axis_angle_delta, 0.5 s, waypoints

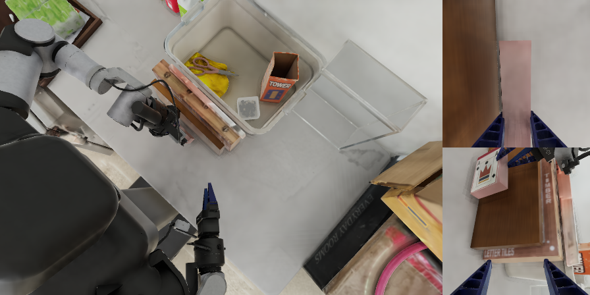R 200 -148 185, 60 73 -34, 45 5 89, 53. L 277 93 102, 13 -27 -96, -99 2 -13, 26. Camera 249 -168 1019, 10 9 -99, 68 -74 0

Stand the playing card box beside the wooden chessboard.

right rotation: -0.30 -0.31 0.90 0.1; gripper: 5.2
left position: -0.2 0.1 -1.8; rotation: 0.24 0.58 -0.78 0.6; gripper: 4.1
